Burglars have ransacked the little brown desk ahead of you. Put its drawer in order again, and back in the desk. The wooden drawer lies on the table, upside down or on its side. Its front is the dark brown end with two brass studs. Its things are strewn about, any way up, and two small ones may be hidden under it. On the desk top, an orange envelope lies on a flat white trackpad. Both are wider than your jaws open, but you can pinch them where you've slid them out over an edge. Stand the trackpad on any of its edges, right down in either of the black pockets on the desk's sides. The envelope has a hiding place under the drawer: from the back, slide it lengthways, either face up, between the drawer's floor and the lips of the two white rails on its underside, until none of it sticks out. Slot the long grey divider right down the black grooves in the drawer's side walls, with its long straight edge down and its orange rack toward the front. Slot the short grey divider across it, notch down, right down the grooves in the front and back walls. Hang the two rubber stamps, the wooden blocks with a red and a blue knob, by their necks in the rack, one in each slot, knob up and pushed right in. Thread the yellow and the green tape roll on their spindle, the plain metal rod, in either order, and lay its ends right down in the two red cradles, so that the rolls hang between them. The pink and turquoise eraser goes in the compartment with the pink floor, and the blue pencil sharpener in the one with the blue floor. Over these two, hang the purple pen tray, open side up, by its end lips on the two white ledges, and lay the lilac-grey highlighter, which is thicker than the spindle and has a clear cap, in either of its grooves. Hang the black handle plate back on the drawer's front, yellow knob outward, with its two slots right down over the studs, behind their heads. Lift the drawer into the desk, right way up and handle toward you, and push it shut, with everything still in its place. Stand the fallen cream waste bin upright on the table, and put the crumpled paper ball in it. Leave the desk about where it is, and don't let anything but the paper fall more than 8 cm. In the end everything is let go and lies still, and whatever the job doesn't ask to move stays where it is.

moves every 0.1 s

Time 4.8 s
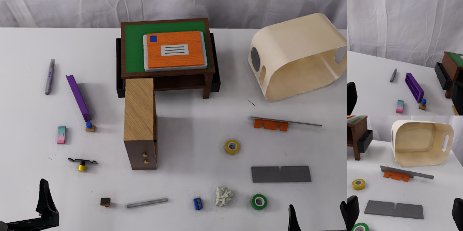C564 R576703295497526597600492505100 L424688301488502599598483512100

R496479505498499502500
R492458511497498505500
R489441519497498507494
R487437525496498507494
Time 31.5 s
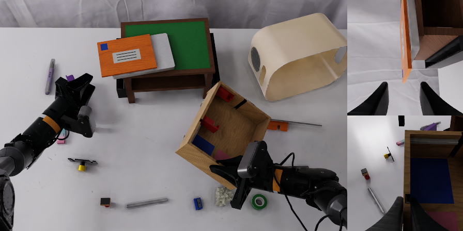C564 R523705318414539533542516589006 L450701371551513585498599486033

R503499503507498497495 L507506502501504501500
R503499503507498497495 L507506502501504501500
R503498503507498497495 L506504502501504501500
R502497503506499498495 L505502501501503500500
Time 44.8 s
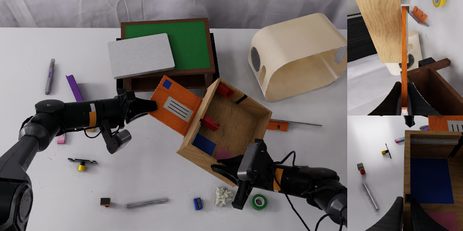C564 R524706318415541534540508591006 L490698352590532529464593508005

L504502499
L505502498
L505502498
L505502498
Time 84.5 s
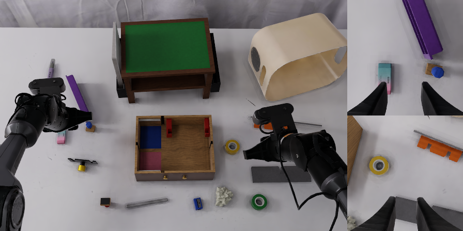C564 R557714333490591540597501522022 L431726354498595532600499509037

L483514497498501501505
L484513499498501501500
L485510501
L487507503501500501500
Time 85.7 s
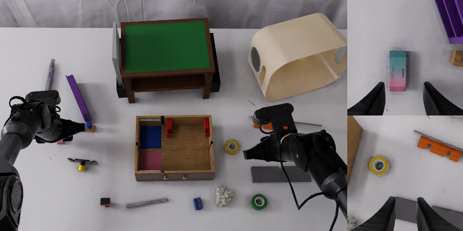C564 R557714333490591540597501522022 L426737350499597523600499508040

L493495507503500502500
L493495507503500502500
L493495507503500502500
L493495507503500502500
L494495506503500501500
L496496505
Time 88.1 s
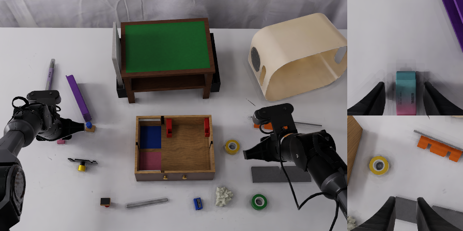C564 R557714333490591540597501522022 L423743354498596528600501505040

L501505497
L502505497
L501505497
L501504497
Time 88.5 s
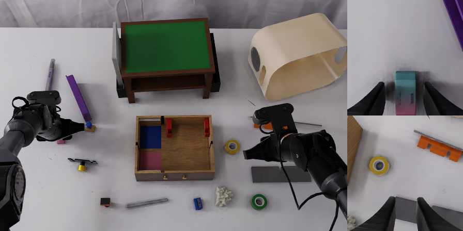C564 R557714333490591540597501522022 L424743354498596527600501505040

L501503497
L500502498499499500460
L500502498499500500460
L500501498499500500476
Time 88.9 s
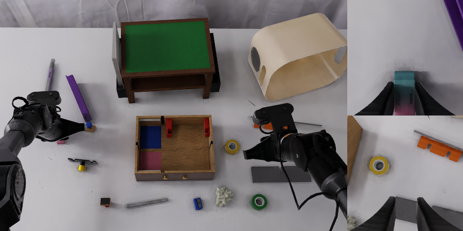C564 R557714333490591540597501522022 L424743354498596527600500506021

L500501498499500501480
L500501498499500500480
L500501498499500500480
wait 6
L500492498
L500484498
L502474499
L504466501
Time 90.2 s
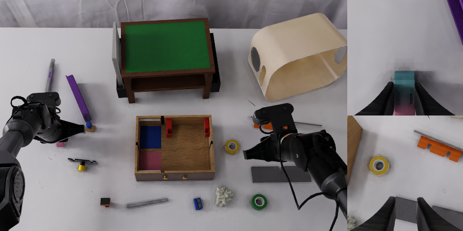C564 R557714333490591540597501522022 L424741351499597522600500506021

L519458501503501500490
L534454498505501500490
L543460495504501500490
L544467494504501500490
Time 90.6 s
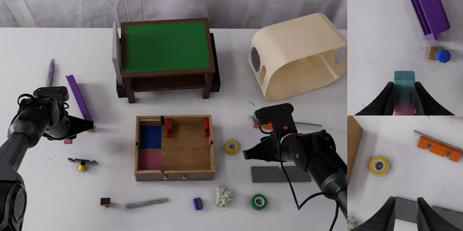C564 R557714333490591540597501522022 L434731349499597523600500506021

L541474492504501500490
L528480496504500500490
L528482495503500500490
L532483493
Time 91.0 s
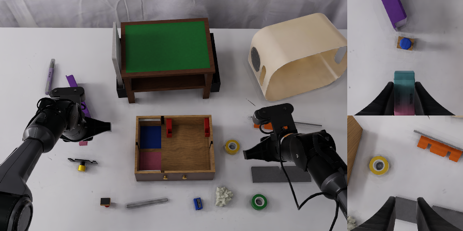C564 R557714333490591540597501522022 L445726346499597523600500505021

L538481491
L530483495504501499490
L531483496504501499490
L534483495504501499490
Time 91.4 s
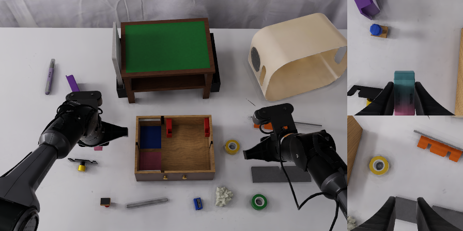C564 R557714333490591540597501522022 L454725342499597522600500504021

L540482493504501499490
L532483497504501499490
L532484498505500499490
L536486496504500499490
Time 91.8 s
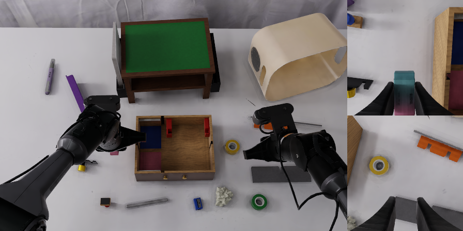C564 R557714333490591540597501522022 L466723338498597523600501503021

L542487494504500498490
L532489496504501498490
L532495496503501498490
L535499495
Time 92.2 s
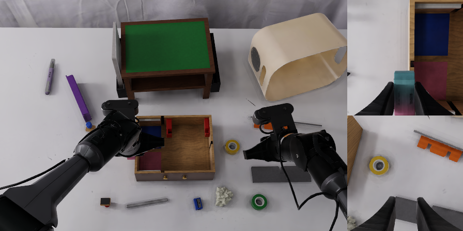C564 R557714333490591540597501522022 L476722335499597524600501503021

L542500493
L532498496
L522505499503500499490
L516513502503500498490
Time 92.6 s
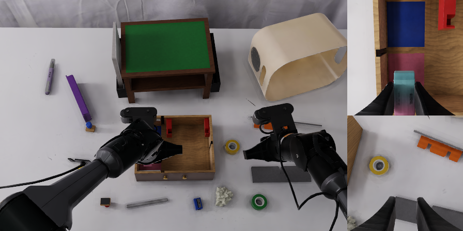C564 R557714333490591540597501522022 L485724332498597524600501502021

L511519504503500498490
L509522504503501498490
L507513504503501498490
L507511505503501498490
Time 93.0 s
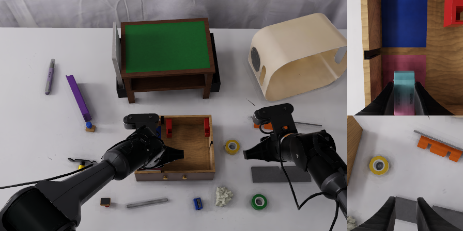C564 R557714333490591540597501522022 L486731331498597524600502503021

L507510505503501498490
L506511505503502498490
L506507504503502498490
L506505504503501498490
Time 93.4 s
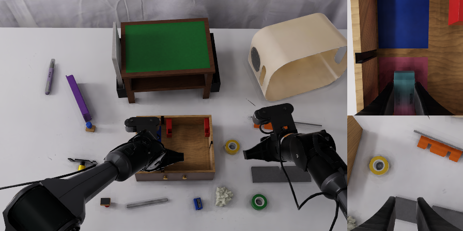C564 R557714333490591540597501522022 L486736332498597524600502503021

L506504505503501498490
L506505504502501498490
L506505504502501498490
L506505504502501498490
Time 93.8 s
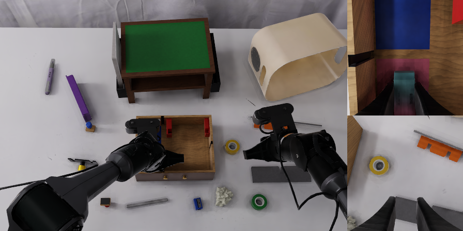C564 R557714333490591540597501522022 L486739332498597524600502503021

L506505504503501498490
L506502504503501498490
L506500504503501498490
L506500504502501498490
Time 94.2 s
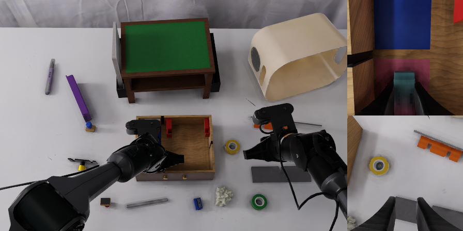C564 R557714333490591540597501522022 L486739332497597524600502503021

L506500504502501497490
L506500504502501497490
L506500504502501498490
L506500504502501498490
L506500504502501497490
L506500504502501497514
L506500504502502497510
L506500504502502498507
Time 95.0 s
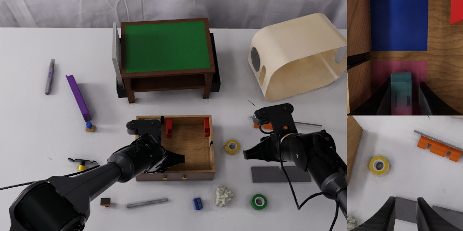C564 R557714333490591540597501522022 L487740332499597525600501502030

L504499502
L502498501
L501498501
L501498501
L501489499
L501480496
L502463492
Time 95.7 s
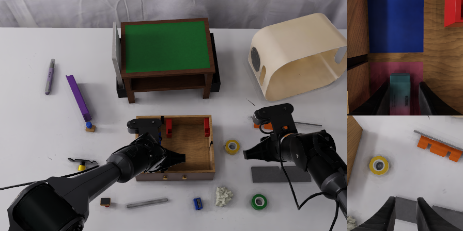C564 R557714333490591540597501522022 L488737332500596526600500501030

L503450490
L512443483500497499500
L520441477499495499500
L527454472499494499500
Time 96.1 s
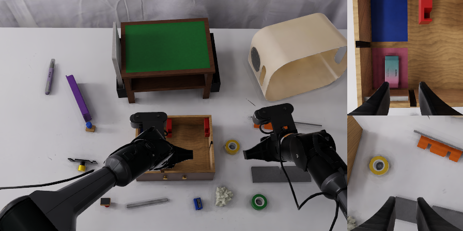C564 R557714333490591540597501522022 L493721328500596527600500502030

L529468469499493500500
L528478469499492500500
L528490470499492500505
L527500471499492501505
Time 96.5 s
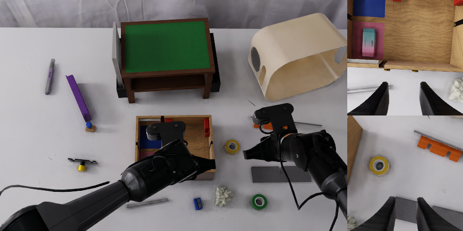C564 R557714333490591540597501522022 L504714317500597526600497509033

L527509472499493502500
L525517475500493502500
L523523478500494501500
L520525481501494501500
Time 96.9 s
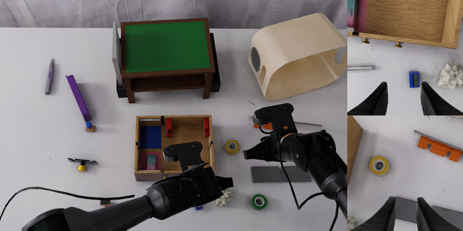C564 R557714333490591540597501522022 L512721308496597524599500515034

L514518488501496500500
L510517493501497500500
L506517496
L503519497
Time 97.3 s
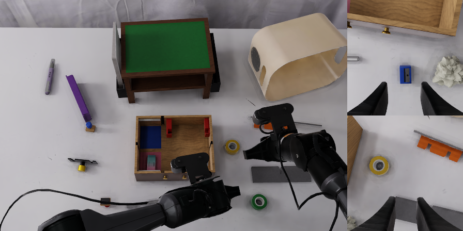C564 R557714333490591540597501522022 L516727306496597525598499518034

L502518497
L501514497501498501500
L501511497
L500510498
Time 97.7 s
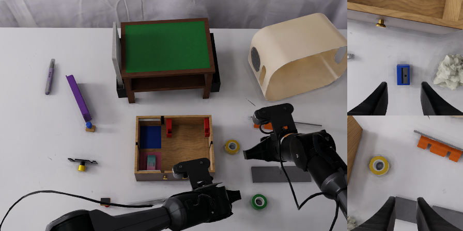C564 R557714333490591540597501522022 L517732305496597525598499519034

L500509498
L500509498
L500509498
L499507499
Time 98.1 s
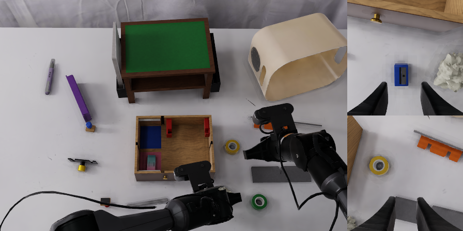C564 R557714333490591540597501522022 L518735304496597525598499520034

L498504499
L498502500
L498501500
L498501500
L498500500
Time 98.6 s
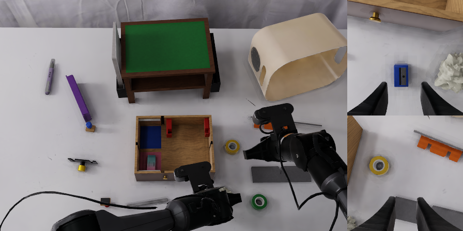C564 R557714333490591540597501522022 L518735304496597525598499520034

L498500499
L498500499
hold
hold
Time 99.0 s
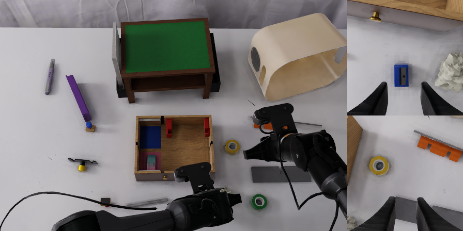C564 R557714333490591540597501522022 L518735304496597526598499520034

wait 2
L499507503
L498512505
L498515506
L499511505
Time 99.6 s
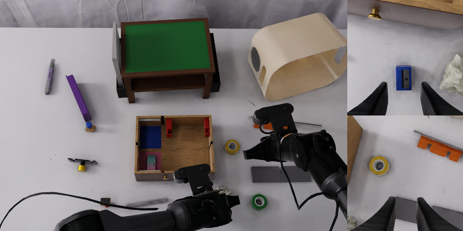C564 R557714333490591540597501522022 L517739304495597525598500519034

L499509506
L499508506
L499509506
L498509506
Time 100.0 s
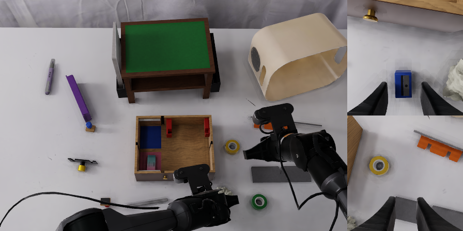C564 R557714333490591540597501522022 L517741305495597525598500519034

L498509506
L498509505
L499506504
L499503504
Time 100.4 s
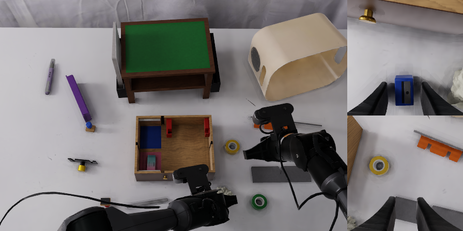C564 R557714333490591540597501522022 L517744305495597525598500519034

L499501503
L499501503
L499501503
L499501503
L499500502
hold
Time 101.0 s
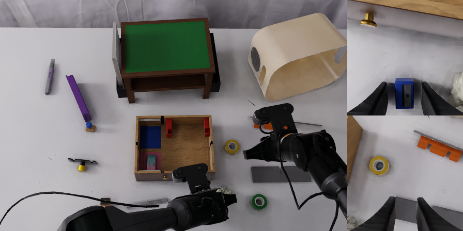C564 R557714333490591540597501522022 L517744306495597526598500519034

L500500501500500500465
L500500501500500500465
L500500500500500500481
L500500500500500500483
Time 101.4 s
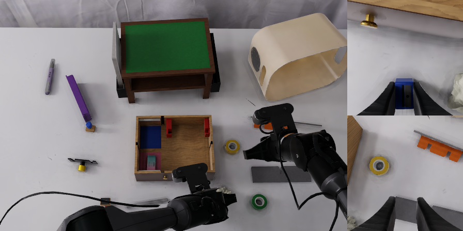C564 R557714333490591540597501522022 L516744306495597526598500519018

L500500500500500500483
L500500500500500500483
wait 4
L500492500
L499483500
L498475500
L498467500
L485460503500501499490
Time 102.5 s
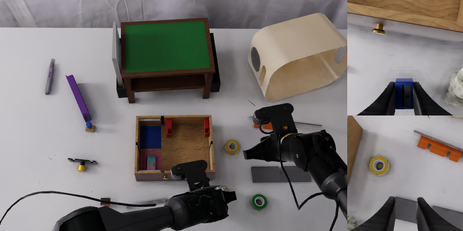C564 R557714333490591540597501522022 L515738307495596526598500519018

L471456505500502499490
L457454508499504500490
L450455511499504501490
L454463515499505501490
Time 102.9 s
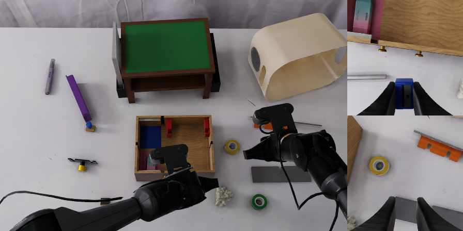C564 R557714333490591540597501522022 L503724312496596527599499516018

L461471518499505500490
L467477519499505500490
L474484524499505500490
L479490530499505500490
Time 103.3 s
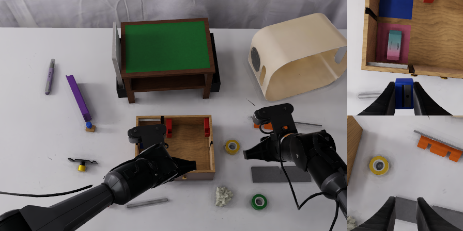C564 R557714333490591540597501522022 L492718319497596527599500512018

L483493534499505500490
L490497538500504499490
L495503539499504499490
L498506540499504499490
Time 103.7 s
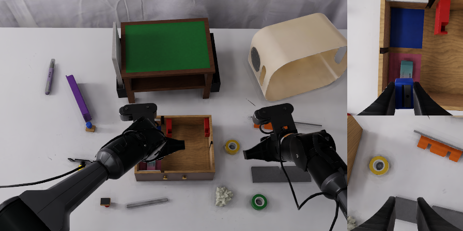C564 R557714333490591540597501522022 L486718333496596526600502507018

L502503527500503499490
L504504527500503498490
L505506532500503498490
L506509539501504498490
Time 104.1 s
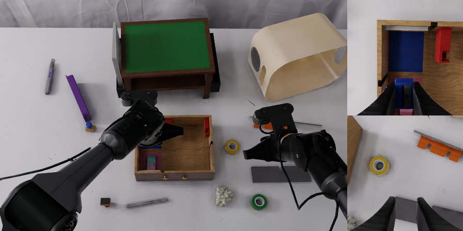C564 R557714333490591540597501522022 L485722343497597526600502505018

L504514531501503498490
L505517521501503498490
L507519511501502498490
L508520506501501497490
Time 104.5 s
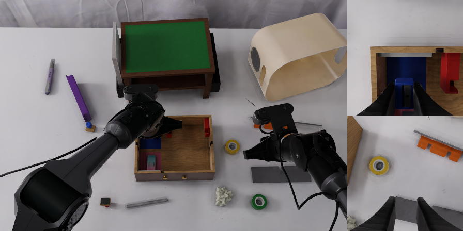C564 R557714333490591540597501522022 L485728350497597525600503503018

L508512503
L506512501
L505512500
L504514500
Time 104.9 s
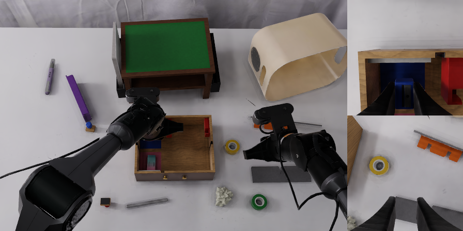C564 R557714333490591540597501522022 L486734350498597526600501501018

L504510499
L504508499
L504506500
L504507500
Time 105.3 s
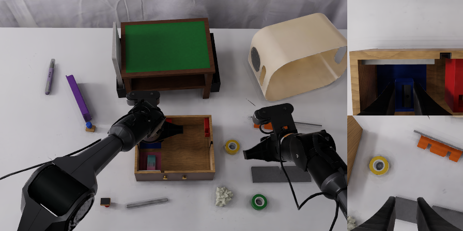C564 R557714333490591540597501522022 L486737350499597526600501502018

L504508500
L503508500
L503507500
L503503500
